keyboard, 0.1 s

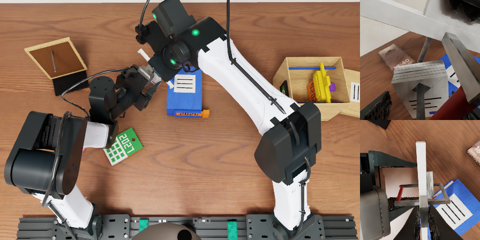R -55 689 394, -41 88 24, 64 9 76, 8. L -87 766 402, 60 29 75, 74 16 -66, 58. Camera 883, 0 94 34, 100 0 0

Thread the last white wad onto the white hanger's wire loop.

R> d12 f1 s3 k1 e1 x8 L> a4 s7
